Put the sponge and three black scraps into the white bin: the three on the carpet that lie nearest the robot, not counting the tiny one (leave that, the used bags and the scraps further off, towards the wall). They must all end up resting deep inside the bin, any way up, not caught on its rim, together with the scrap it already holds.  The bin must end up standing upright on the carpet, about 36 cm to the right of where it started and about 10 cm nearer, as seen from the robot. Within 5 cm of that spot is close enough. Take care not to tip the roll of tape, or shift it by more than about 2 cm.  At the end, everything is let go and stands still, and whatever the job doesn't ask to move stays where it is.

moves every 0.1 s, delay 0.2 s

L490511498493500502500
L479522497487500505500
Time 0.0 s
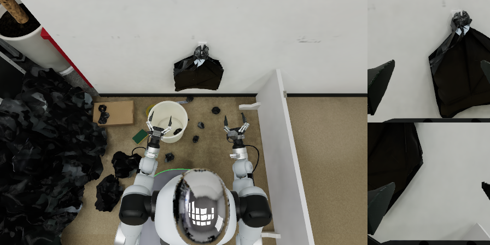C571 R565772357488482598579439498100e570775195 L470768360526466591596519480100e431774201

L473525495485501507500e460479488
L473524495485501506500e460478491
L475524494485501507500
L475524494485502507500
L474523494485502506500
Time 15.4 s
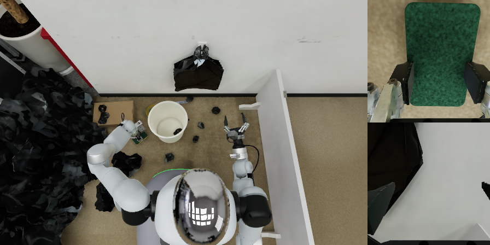C571 R565772357488482598579439498100e570775195 L414892351505600505567500426054e395747286

L499462499500500500504
L500447503500503499500
L505442505501506497500
L507440506501510496500
L506441505501512496500
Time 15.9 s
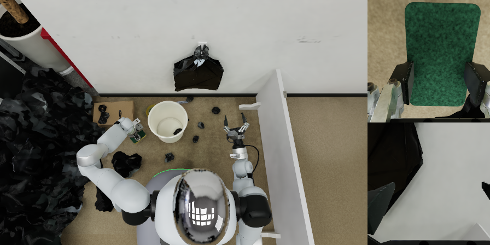C571 R565772357488482598579439498100e570775195 L414874350507600504564499424054e388738283

L508441508501514495500
L508441509501515495500
L507440510502515495500
L507440510503515495500
L504464507502509497500
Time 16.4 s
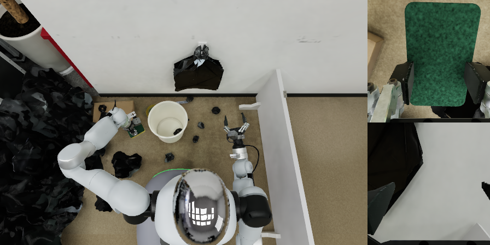C571 R565772357488482598579439498100e570775195 L417845352516599502544495410054e379722280

L502487504501503499500
hold
hold
hold
hold
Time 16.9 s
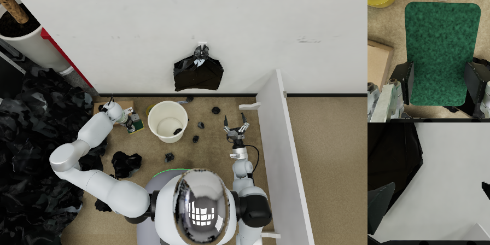C571 R565772357488482598579439498100e570775195 L418836354518598502536495407054e377716279

L509480503501507499500
L518459507502514498500
L528454514503517498500
L533462516503517500500
L537476513502514501500
L536484511502512502500
L534492509501510503500
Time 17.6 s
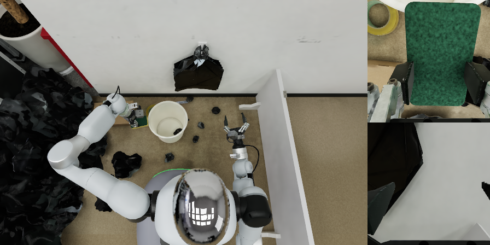C571 R565772357488482598579439498100e570775195 L431819358520598500511498401054e379712284

L535495509500509503500
L536499508500509503500
L534501509501509503500
L532504509500508503500
L532506509500508504500
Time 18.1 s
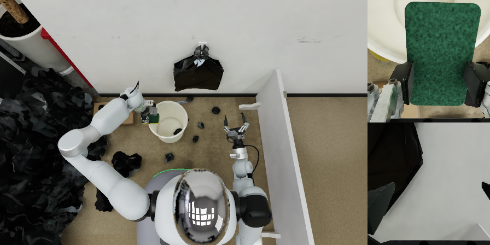C571 R565772357488482598579439498100e570775195 L448817362514599498493499400054e387713296

L530513509500508504500
L528519507500507503500
L520527506500506503500
L514533504500505503500
L507536502500503502500
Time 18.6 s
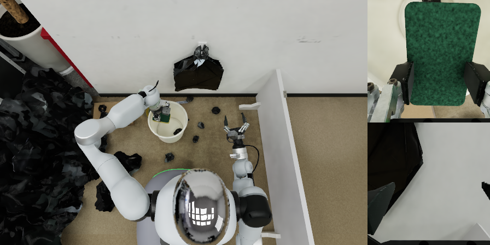C571 R565772357488482598579439498100e570775195 L463824366508600498479499402054e399716307

L503537501
L499538500500500501500
L497539500501501502500
L497539499
L497539498
